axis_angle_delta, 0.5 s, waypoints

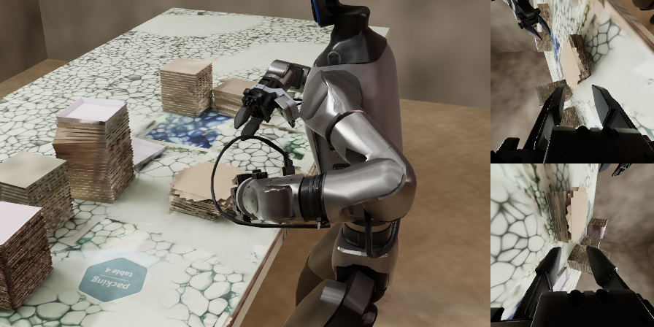R 213 -90 95, 20 86 -48, 11 47 88, 38. L 128 150 94, 53 -71 -47, -28 38 -88, 40. Camera -174 975 620, 30 -83 -47, -94 -33 0

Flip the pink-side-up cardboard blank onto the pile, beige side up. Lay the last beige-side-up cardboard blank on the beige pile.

done
